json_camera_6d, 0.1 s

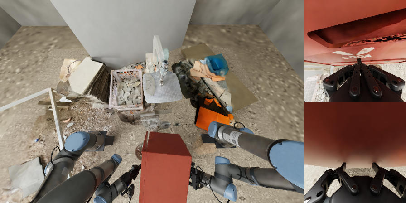R 232 528 724, -63 15 76, 8 -96 26, 88. L -86 506 722, 67 -17 72, -7 95 30, 1. Camera 553, 1 -39 -92
{"right": {"position": [0.232, 0.528, 0.724], "rotation": [-0.776, -0.225, -0.590, 0.081, -0.962, 0.259], "gripper": 0.088}, "left": {"position": [-0.086, 0.506, 0.722], "rotation": [0.739, 0.252, -0.625, -0.074, 0.952, 0.297], "gripper": 0.001}}

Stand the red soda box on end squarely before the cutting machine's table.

{"right": {"position": [0.237, 0.483, 0.718], "rotation": [-0.762, -0.059, -0.644, -0.001, -0.996, 0.092], "gripper": 0.088}, "left": {"position": [-0.076, 0.483, 0.707], "rotation": [0.773, 0.188, -0.605, -0.002, 0.956, 0.294], "gripper": 0.000}}
